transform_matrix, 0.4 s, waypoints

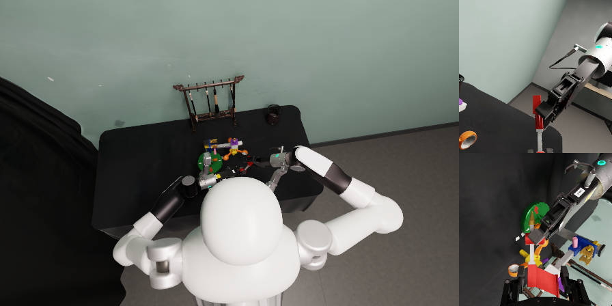R 392 -99 238, 29 66 -69, 14 69 71, 50. L 374 -58 195, 24 -97 -9, -88 -26 41, 18. Camera -40 21 1267, 43 -2 -90, -10 -99 -2
right matrix: -0.946 0.137 0.295 0.392 0.305 0.688 0.659 -0.099 -0.113 0.713 -0.692 0.238; gripper: 0.050
left matrix: 0.417 -0.876 0.242 0.374 0.018 -0.259 -0.966 -0.058 0.909 0.407 -0.092 0.195; gripper: 0.018

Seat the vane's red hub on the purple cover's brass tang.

right matrix: -0.944 0.139 0.299 0.383 0.309 0.689 0.656 -0.130 -0.115 0.712 -0.693 0.263; gripper: 0.051
left matrix: 0.414 -0.877 0.244 0.376 0.013 -0.262 -0.965 -0.057 0.910 0.403 -0.097 0.196; gripper: 0.000
